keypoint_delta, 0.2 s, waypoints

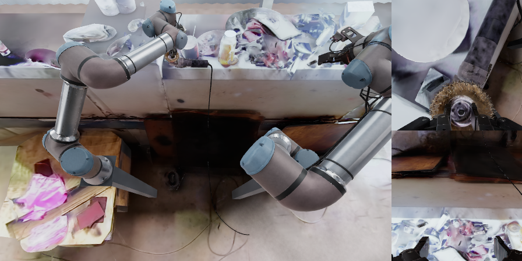R 549 668 572, 0 89 46, -100 0 0, 87. L -145 980 898, -5 100 -4, 40 -2 -92, 29. Camera 1087, 0 93 37, 100 0 0

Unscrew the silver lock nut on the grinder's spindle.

R500504506496500502496500497 L500500500505500488495500512
